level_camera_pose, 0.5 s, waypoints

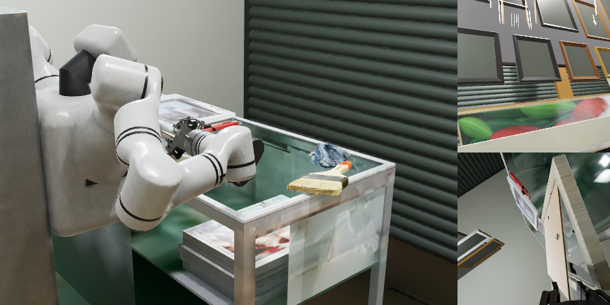R -119 363 1192, -41 14 90, -46 82 -34, 30. L -221 401 1365, 90 -37 21, 29 17 -94, 0. Camera 494, 0 32 95, 100 0 0
R470591548459514590454582466030 L445600591590463521529517406000

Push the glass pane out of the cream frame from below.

R467592552458513590455583467030
